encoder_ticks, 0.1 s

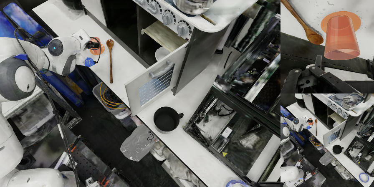R joints 47 38 -6 -113 27 196 -15, 626 436 29, 63 32 -70, -46 89 -1, 87. Camera 262 -277 848, 32 30 -90, 64 -77 -3
2577,2477,1975,763,2351,4279,1883,87

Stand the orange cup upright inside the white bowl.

2590,2501,1965,785,2364,4304,1892,87
